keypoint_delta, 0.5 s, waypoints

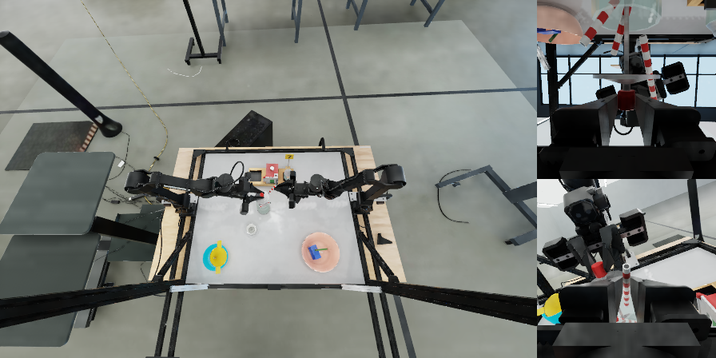R 14 821 337, -99 7 8, 10 33 94, 7. L -52 819 301, 94 33 -3, 3 1 100, 18. Camera 1026, -2 91 42, 100 3 0

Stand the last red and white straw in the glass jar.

R484522495500502506498497493 L500500500499500481500500518
